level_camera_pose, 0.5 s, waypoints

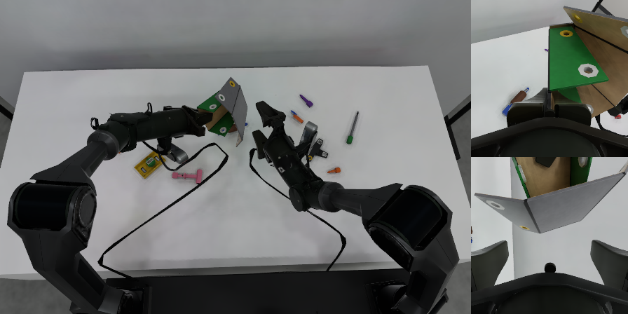R 46 733 393, -44 16 88, 6 -98 21, 99. L -86 735 408, 72 54 44, 67 -39 -63, 3. Camera 954, -2 93 38, 100 2 0
R512683348456516588506402521099 L479684352572554544567461437003

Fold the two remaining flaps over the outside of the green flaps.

R503685350456515589510403521099 L479684352572554544567461437000
